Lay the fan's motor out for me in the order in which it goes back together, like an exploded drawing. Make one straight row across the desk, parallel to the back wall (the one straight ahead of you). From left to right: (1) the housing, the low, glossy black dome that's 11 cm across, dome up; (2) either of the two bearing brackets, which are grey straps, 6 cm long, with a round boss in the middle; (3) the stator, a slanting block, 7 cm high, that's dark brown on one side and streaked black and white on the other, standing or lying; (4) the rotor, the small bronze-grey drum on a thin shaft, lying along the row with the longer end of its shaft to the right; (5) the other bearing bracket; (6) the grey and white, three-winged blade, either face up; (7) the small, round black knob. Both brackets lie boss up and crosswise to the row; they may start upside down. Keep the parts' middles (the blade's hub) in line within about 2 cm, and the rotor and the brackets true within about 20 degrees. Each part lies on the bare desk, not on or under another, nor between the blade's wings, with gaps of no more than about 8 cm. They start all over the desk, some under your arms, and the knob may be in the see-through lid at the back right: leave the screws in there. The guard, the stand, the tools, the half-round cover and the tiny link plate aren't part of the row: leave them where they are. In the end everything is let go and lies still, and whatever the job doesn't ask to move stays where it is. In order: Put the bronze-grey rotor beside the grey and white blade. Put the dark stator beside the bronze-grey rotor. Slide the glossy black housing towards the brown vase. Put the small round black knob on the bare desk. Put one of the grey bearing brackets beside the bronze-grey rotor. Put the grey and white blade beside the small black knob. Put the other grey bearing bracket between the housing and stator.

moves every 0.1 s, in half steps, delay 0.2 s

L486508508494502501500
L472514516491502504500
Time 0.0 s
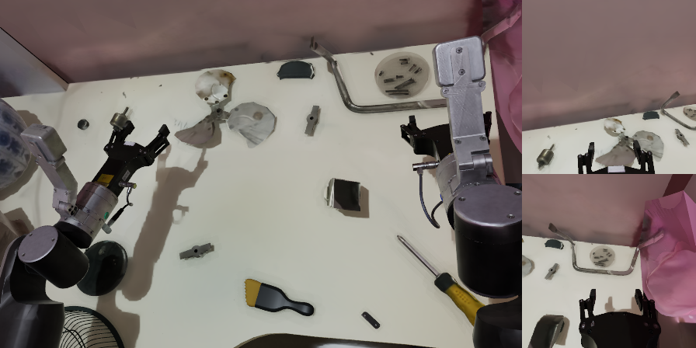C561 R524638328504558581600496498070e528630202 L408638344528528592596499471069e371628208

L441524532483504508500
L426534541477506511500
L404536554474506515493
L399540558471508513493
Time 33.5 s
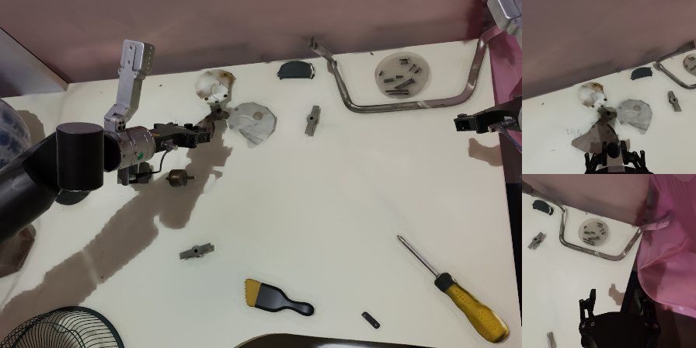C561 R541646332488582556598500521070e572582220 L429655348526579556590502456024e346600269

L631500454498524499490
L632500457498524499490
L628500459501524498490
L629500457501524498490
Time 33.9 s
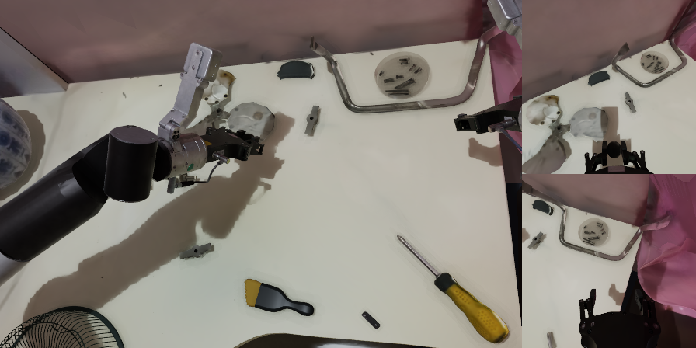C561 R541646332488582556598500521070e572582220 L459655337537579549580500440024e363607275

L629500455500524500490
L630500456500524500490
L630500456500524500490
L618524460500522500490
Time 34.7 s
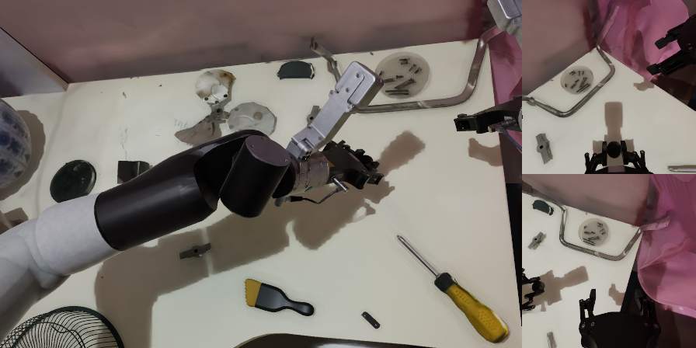C561 R541646332488582556598500521070e572582220 L502663323550578537560500420024e391609281

L498544496
L502520497499500502517
L501508498499500502517
L504502498500500500513
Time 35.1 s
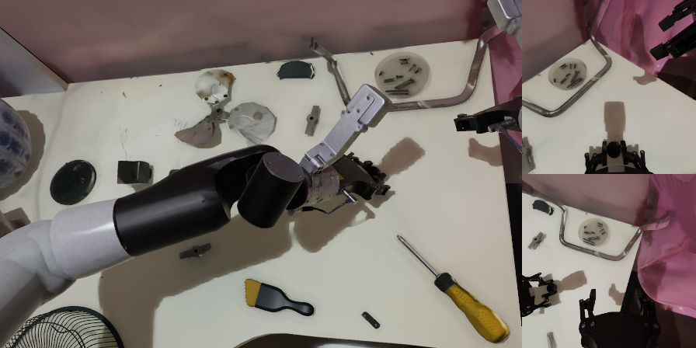C561 R541646332488582556598500521070e572582220 L501672323549579537560500420025e393610281

hold
hold
hold
hold
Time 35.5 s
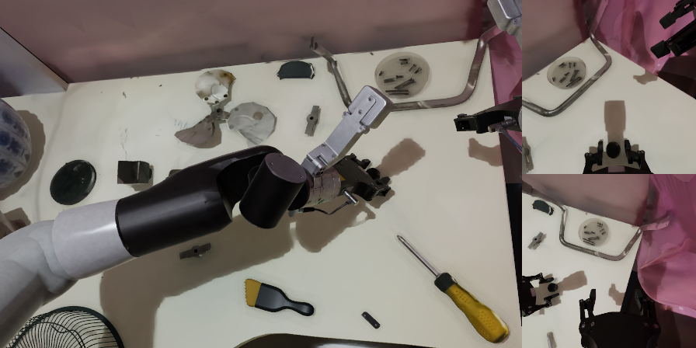C561 R541646332488582556598500521070e572583220 L501673323549579537560500420039e392610281

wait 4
R482504503501506498500 L493480496
R464508506503514499500 L488462493
R418516511503522502493 L458440493
R396522516506532501493 L428428496
R366526519507532504489 L393444507
R359528517507532504492 L375464513
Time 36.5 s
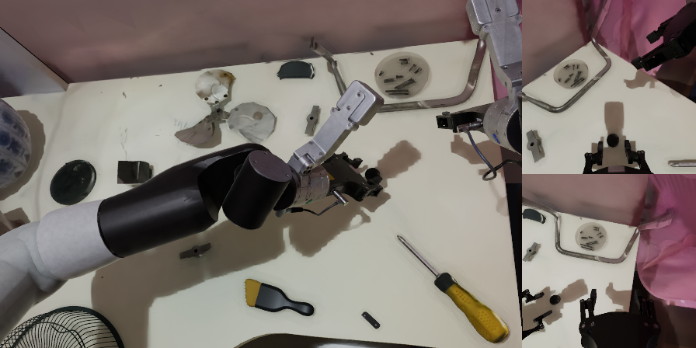C561 R528649335503579561600497498063e564595227 L491661321549579537560500420039e381608280

R351530517504526505489 L361476516
R351530517504520505493 L362474514
R360526522503516502490 L362472514
R361526520501510503493 L361472516
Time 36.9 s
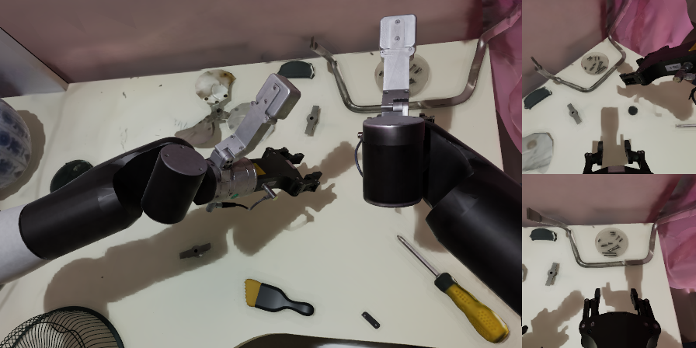C561 R505654339514577562598499479051e550609240 L468656323549579537560500420039e361603277

R370522521501506503490e464414635 L363470517
R384520521501506498493e472370654 L362470519
R432502531506506490494e465390622 L370472517
R453490530508502491500e455440569 L375472517
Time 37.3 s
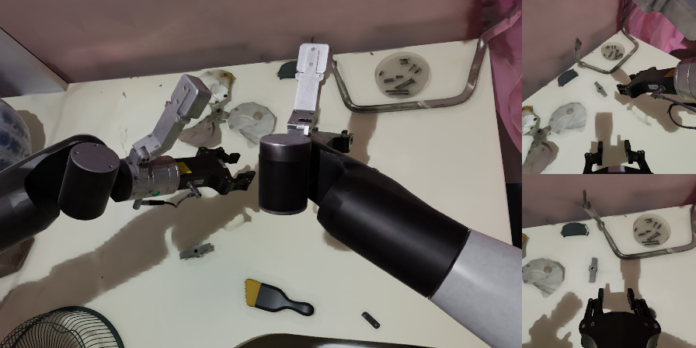C561 R478661340515579559596503472040e536608256 L441650325550579536559499420039e340591268

R476496513 L407478511
R491500504 L431484509
L470490503
Re501490506 L488494504
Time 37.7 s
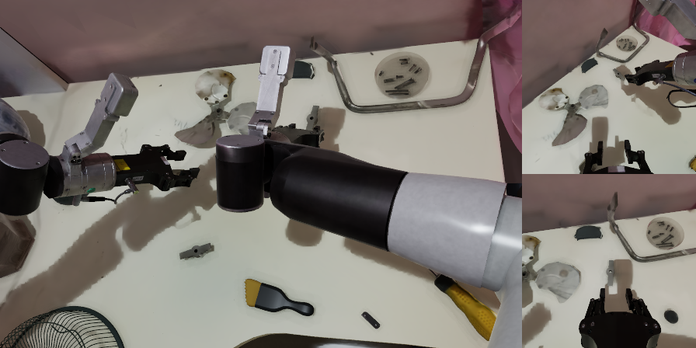C561 R472660344518576562596500472037e531597269 L422647328549579537560500420039e328580259

Re501490506
hold
hold
hold
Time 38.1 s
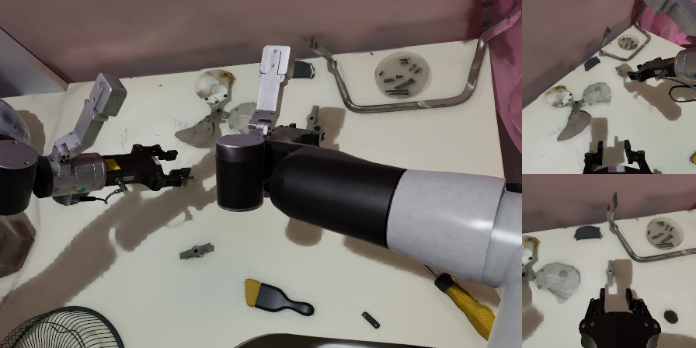C561 R472660344518576562596500472037e531596269 L421646328549579537560500420039e327578258

hold
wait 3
R496510507488504504500
R493520512477510507500
R496536533479512508500
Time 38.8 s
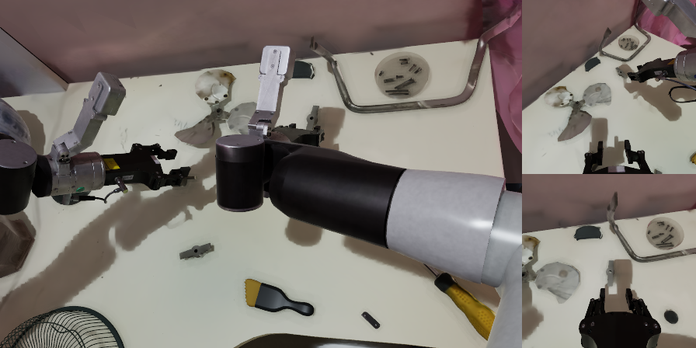C561 R471663344518581556595499470037e528596270 L421646328549579537560500420039e327578258

R500556542481510507500e456490522
R507550530491506504500e471488517
R510530525
R504516509500500500463
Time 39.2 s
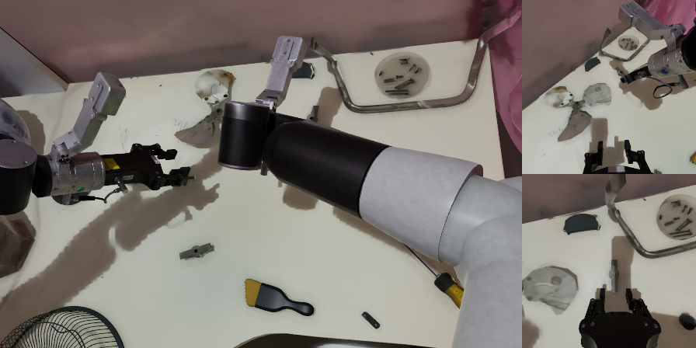C561 R471671350517587547594500465037e523596273 L421646328549579537560500420039e327578258

R502506501498500499463
R499504497498500499476
R499504497500500500490
R501504498500500500490
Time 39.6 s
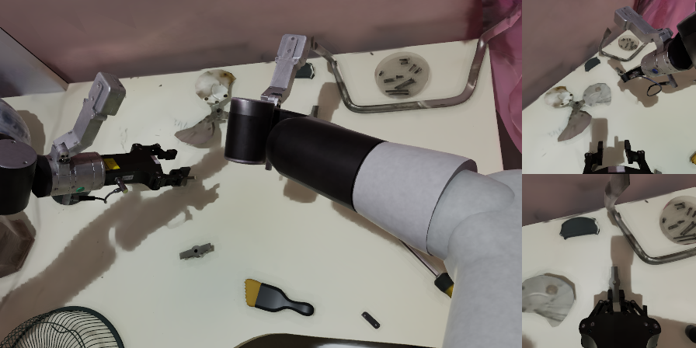C561 R472673352518586547594500465011e522595273 L421646328549579537560500420039e327578258

R502504497500500500490
R500488496
R500472493
R498460496
R496454502e511464513
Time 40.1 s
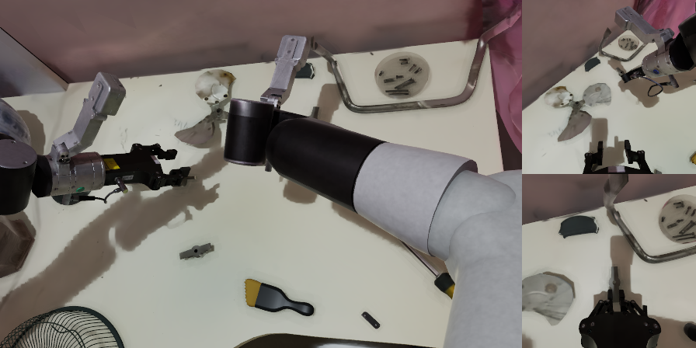C561 R472671350518587546594499465011e522593274 L421646328549579537560500420039e327578258

R498470503e506470513
R504482509
R501494506
R500496504
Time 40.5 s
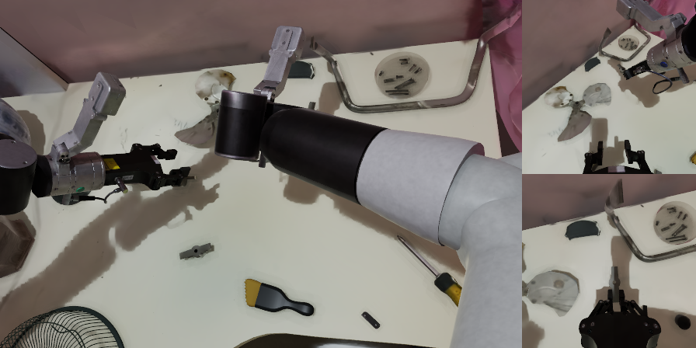C561 R472666350518587547594500465011e524590275 L421646328549579537560500420039e327578258

R500496504
R501496503
R499496502
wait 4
R493482493501500506490 L502498497495496490500
R486464484503500511490 L504498493488492481500
R469454470509496539490 L504498490480484467500
